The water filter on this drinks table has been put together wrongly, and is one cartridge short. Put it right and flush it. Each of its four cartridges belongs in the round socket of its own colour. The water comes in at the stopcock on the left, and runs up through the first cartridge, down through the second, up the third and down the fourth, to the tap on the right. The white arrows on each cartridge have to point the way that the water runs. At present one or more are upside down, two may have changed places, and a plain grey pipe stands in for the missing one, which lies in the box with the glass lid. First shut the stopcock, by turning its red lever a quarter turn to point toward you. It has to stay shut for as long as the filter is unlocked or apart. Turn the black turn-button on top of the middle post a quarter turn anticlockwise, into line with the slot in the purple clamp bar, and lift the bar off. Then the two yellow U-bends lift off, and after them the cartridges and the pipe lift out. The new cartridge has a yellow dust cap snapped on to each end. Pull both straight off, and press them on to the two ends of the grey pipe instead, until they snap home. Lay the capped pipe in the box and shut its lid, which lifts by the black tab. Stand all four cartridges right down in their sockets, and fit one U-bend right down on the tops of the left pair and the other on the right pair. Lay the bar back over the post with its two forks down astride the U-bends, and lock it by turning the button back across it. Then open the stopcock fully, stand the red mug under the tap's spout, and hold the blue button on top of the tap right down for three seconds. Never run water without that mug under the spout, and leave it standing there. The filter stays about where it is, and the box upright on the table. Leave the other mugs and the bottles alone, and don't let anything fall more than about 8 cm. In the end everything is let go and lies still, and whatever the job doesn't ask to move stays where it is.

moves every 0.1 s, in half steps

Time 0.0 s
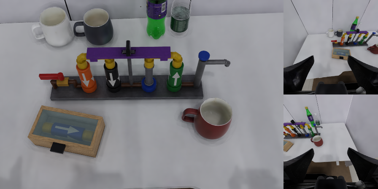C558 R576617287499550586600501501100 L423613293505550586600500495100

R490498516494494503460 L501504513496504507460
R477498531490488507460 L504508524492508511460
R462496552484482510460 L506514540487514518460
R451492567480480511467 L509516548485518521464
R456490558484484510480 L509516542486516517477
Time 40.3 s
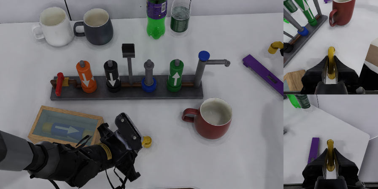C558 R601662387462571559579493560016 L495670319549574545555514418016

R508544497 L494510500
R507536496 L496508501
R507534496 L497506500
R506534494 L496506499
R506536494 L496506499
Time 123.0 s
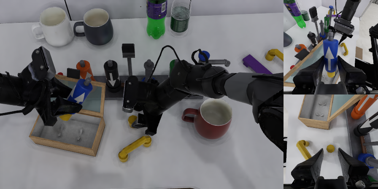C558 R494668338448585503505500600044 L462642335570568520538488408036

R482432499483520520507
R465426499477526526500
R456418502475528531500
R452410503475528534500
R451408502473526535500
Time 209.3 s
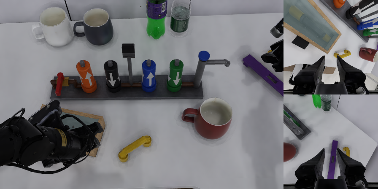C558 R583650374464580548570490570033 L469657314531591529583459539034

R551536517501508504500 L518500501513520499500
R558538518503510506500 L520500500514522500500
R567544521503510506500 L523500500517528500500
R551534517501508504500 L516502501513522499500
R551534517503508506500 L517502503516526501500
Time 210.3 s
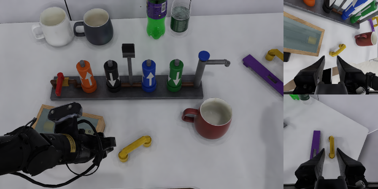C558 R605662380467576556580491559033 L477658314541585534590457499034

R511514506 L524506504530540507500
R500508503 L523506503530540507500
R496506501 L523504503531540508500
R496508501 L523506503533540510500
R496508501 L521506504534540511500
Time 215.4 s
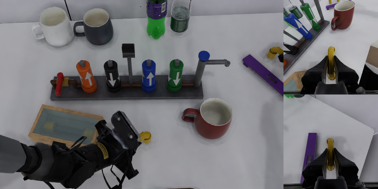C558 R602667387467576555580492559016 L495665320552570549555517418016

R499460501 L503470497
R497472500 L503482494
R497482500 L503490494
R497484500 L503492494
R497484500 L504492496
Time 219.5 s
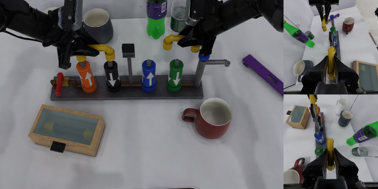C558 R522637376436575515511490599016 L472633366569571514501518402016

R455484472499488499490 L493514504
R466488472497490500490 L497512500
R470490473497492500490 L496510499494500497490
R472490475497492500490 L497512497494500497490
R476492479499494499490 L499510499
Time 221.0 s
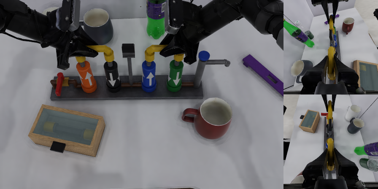C558 R511635366436577505500493600016 L471634366571570512501517401016

R497504500
R496502501
R497500503
hold
hold
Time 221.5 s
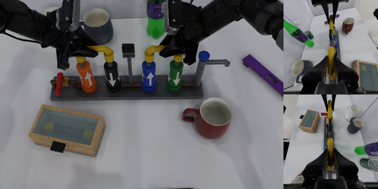C558 R511635366436576506500493600016 L471634366571570512501517401016

hold
R500508500499498499490 L499506499
R501514501 L499510499
R501518501 L499514499
R501520501 L499512501501498499490
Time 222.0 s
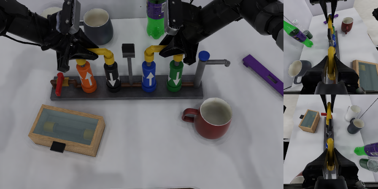C558 R511635366436576506499492600016 L471636365571569511500516401016

R501520501 L497508503
R501518501 L497504506
R501516501 L499502507
R501514501 L499502507
R501512501 L499502507
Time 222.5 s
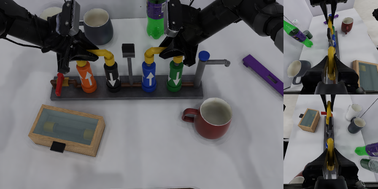C558 R511637366436577505499493600016 L471636365572569511501516401016

R501506501 L499502504
hold
hold
hold
R501502501 L499506499
R504506501499502499490 L497510500
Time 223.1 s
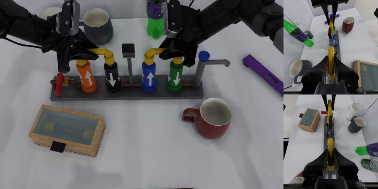C558 R511638366436577505499493600016 L471636365572569513501517401016

R501514501 L499516499
R501518501 L499520499
R501518501 L499522499
R500518500 L500526497
R499518501 L499532496493500501490
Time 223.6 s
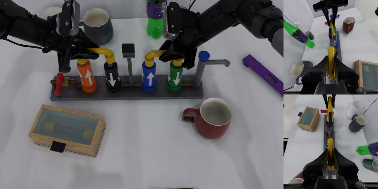C558 R511640366436577505500494600016 L471636366572568514501520402016

R500518503 L500538494493500501490
R500516503 L499540493492500503490
R500510500 L499540493492500503490
R501508501 L497540492490500504490
R501508501 L497538492489500503490
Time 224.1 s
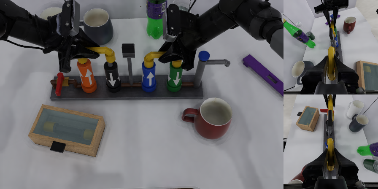C558 R511641367436577505500494600016 L471636367573567516501521402016

R503508500 L496538490489500503490
R503508500 L496538490489502503490
R501508501 L497538492489500503490
R504506501 L497538492489500503490
R503506500 L497538492490500504490
R503506500 L497538492489500503490
R503506500 L497538492489500503490
R503506500 L497510492492500503490
R503506500 L497480494493500501490
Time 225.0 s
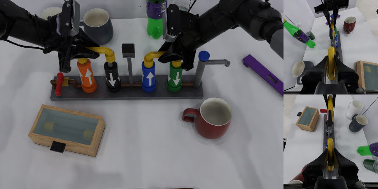C558 R511641367436576505500494600016 L471636367572567515502521402016

R503506500 L496484493492500503490
R503506500 L497488492490502504490
R501506501 L501486493496502501490
R501506501 L501486496
R503506500 L503486497
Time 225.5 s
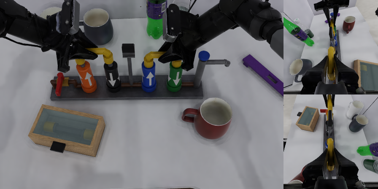C558 R511641367436576505500494600016 L470636366571570513502516401016

R503506500 L503486497
R501506501 L503486497
R501506501 L504488499
R501504501 L503488500
R501504501 L503492500
R503506500 L501494499
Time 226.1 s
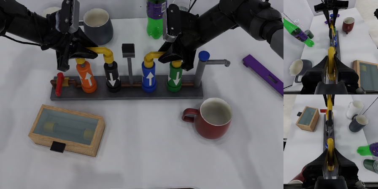C558 R511641367436576505500494600016 L470635366571569513502516401016

R503504500
R501504501
R501504501
R501504501
R501504501
R501504501 L501506499499500499490
R501504501 L500512497
R501504501 L499514496499500496490
R501504501 L500514497
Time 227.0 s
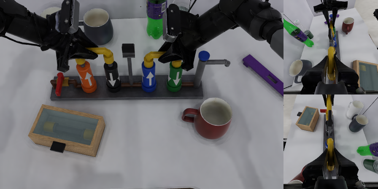C558 R511641367436576505500494600016 L471635365572569512501516401016

R501504501 L499510499
R501504501 L499508501
R501504501 L497510503
R501504501 L497510503
R501504501 L497510500
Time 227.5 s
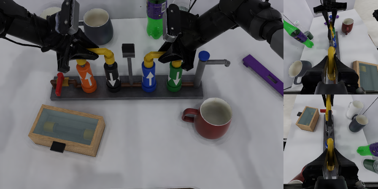C558 R511641367436576505500494600016 L471635365573568512501516401016

R501504501 L496508501
R501504501 L497508503
R501504501 L499506504
R501504501 L500504503
R501504501
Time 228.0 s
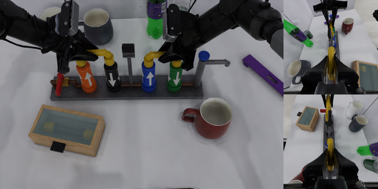C558 R511641367436576505500494600016 L471636365573568512502515401016

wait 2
R503504500 L503502500
R503504500 L503506500
R500504500 L503514500
L503518500
R501504501 L501516499
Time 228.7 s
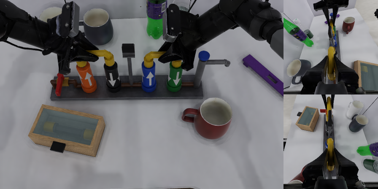C558 R511641367436576505500494600016 L471638366572568513502516401016

R503504500 L501516499
R503504500 L501516499
R500504500 L503518500
L503514500
L501508499
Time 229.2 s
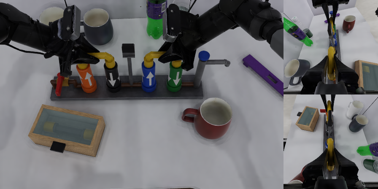C558 R511641367436576505500494600016 L471641366573568513502516401016

L501506499
L501506499
L501506499
L501506499
L501506499
L501506499
L501506499
L501506499
L500506497
L500506497
L500504497
L501504496
L500504497
R500504500500500500521 L500504497500500500520
R501504501500500500521 L500504497500500500520
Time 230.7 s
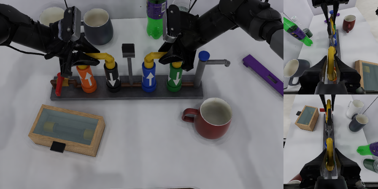C558 R511643367437577505501493600028 L471642365572568512502516401028

R501502499500498500514 L501500499500500500514
R499488496 L503486503
R496482496 L501484504
R496482496 L501484504
R497484497 L500486503
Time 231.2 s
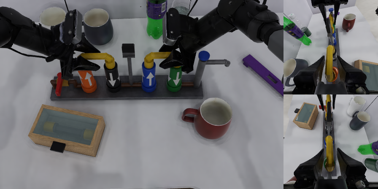C558 R511645367437578505500494600036 L471643365572568512502515401035

R497484497 L500486503
R497486500 L501488501
R514468500 L483472500
R531450500 L465460496
R542448500501506499500 L456456493
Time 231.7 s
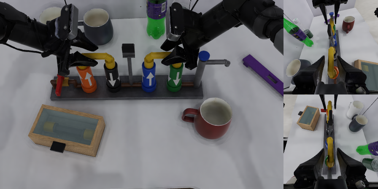C558 R513639367436577505499493600036 L469638365573567513502517402035

R550454501501512496500 L449462492
R552474507503522492509 L466478492
R555490513503532489509 L482492493
R561502518506540486500 L490502496
R567504524508546483500 L494504497
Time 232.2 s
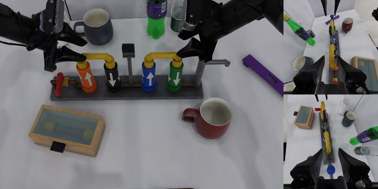C558 R523632368442579517514489598044 L464634365573567513502517402035

R569504527513546482500 L494504497
R572504527514546480500 L494504497
R575504527517546483500 L496502499
R578506527518546482500
R578508527520546483500
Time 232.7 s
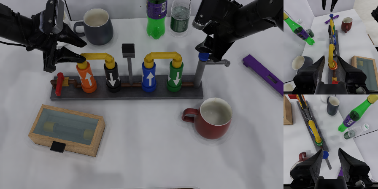C558 R537632372461583541540476588044 L464634365573568513502516401035

R579510525523546483500
R582518522524544484500
R585522522527542484500
R585530520528540489500
R586534515530536490500
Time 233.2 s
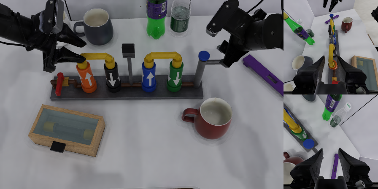C558 R553637374484578561560458569044 L464634365573568513502516401035

R567526513524526493500
R562530508521520499500
R562536505520516503500
R562540503520516506500
R562546500517512508500
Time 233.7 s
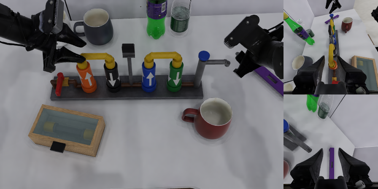C558 R567643374495569572569450553044 L464634365573568513502516401035

R562554497513508513500
R555556493509504517500
R551562489503496523500
R549566484502492527500
R541560481499492527500
